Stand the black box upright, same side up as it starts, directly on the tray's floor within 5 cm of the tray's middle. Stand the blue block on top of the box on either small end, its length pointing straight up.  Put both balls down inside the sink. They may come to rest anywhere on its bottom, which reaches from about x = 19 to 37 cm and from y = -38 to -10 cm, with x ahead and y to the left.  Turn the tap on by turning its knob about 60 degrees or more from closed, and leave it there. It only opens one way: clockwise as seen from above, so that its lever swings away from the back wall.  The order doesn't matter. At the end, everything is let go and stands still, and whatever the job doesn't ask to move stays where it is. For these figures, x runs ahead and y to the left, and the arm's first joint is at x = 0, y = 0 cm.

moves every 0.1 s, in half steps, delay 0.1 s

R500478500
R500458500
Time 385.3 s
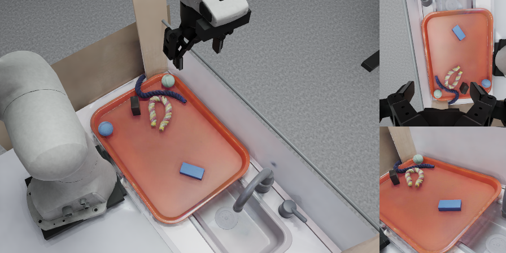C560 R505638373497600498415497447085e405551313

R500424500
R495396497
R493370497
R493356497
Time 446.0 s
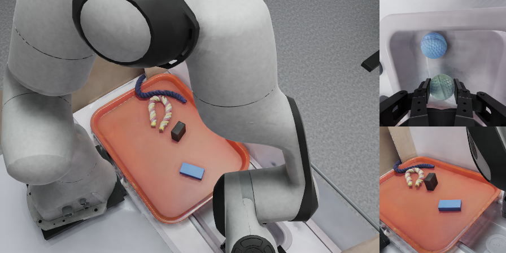C560 R536719306511593535422530445035e490564334

R507516495500498500521
R504510499500498500515
R502504502
R501496504
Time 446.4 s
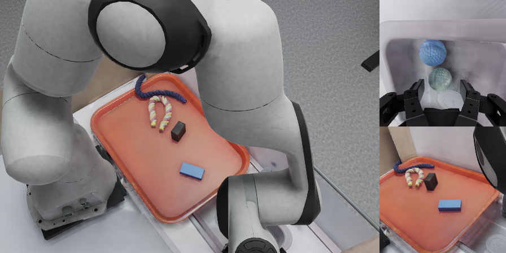C560 R537722304511593534423530443055e493566335

R501492504
R501492504
R498492502
R498492502
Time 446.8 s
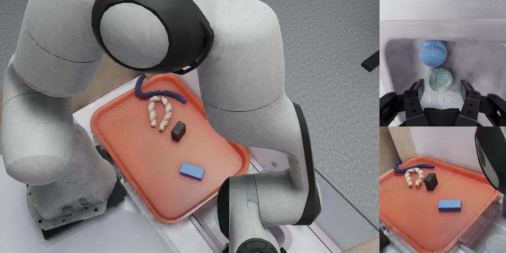C560 R537722305511593535423530443055e493566335

R498492502
R498492502
R497470494
R496448488
R497418482500502500486
R495396482500500502486
R497394494503502504487
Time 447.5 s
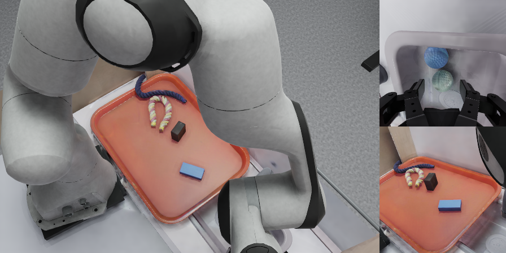C560 R539715300512593534424531443042e488562333

R501402506
R496434515
R488466516499502506500e456472490
R482492515497502508500
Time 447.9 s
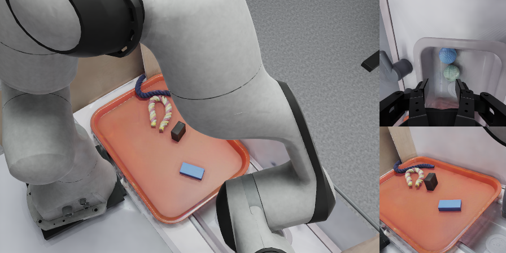C560 R541703299515592536425534444042e480556331

R479504511497502508500
R483508507495502509500
R486506502495502507500
R490504499495502507500
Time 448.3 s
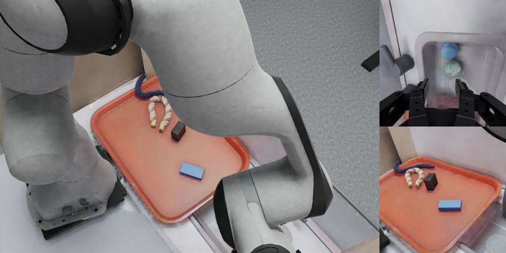C560 R540702301513592536424533444042e478555331

R494500501
hold
R500496500
R500496500
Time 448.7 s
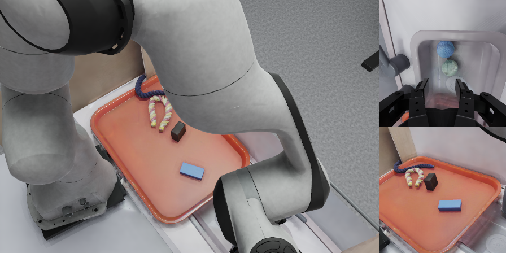C560 R539703301511593535423530444042e478555331

hold
R529488502503500490500e500500498
R594466505506502471500e506504499
R657440510509506452500e512508498
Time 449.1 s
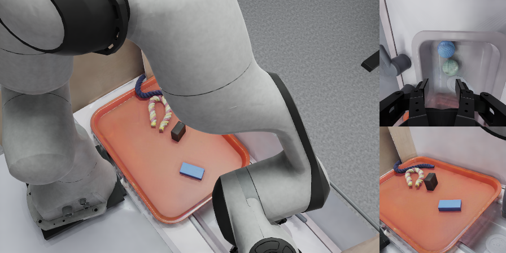C560 R541701301514593535423533445042e477554330

R671434508509504448500e516510500
R627452500504500461500e518512501
R572478496503498477500
R532498497502498488500
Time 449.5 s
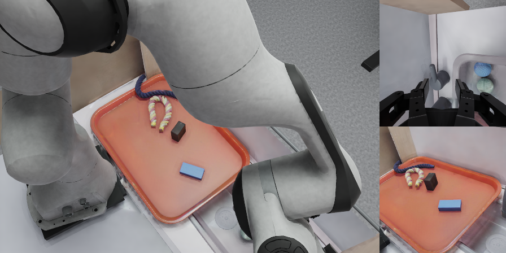C560 R560692302533587537429549449042e476554330

R518508499503496493500
R514510500503496493500
R514510502501496494500
R514510500501496496500
